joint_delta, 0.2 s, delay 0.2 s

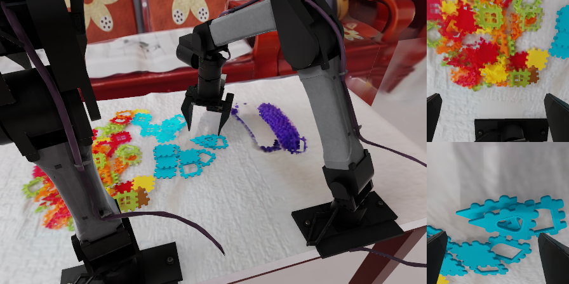R joints 28 121 95 -60 -2 54, 336 -12 42, 5 6 -100, -42 -90 -7, 78. L joints 12 85 110 -88 6 11, 270 274 302, 46 -1 -89, -1 -100 1, 87. Camera -278 136 529, 73 -21 -65, -27 -96 0

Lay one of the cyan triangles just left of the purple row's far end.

R501515482509504496501
